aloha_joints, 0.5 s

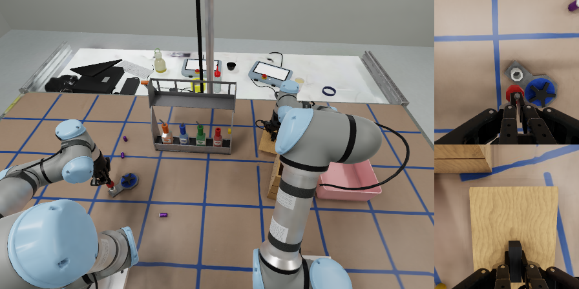R joints 82 -56 88 -123 -90 188, 682 -340 49, 0 1 -100, 27 96 0, 17. L joints -64 -74 -138 -58 89 -64, 345 391 121, 0 0 -100, 100 -1 0, 7. Camera -110 -63 949, 63 1 -78, 4 -100 1
[-1.116, -1.294, -2.406, -1.011, 1.553, -1.110, 0.07, 1.426, -0.983, 1.542, -2.149, -1.574, 3.274, 0.19]

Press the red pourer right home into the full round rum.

[-1.120, -1.284, -2.401, -1.023, 1.554, -1.113, 0.00, 1.426, -0.983, 1.542, -2.149, -1.574, 3.274, 0.00]
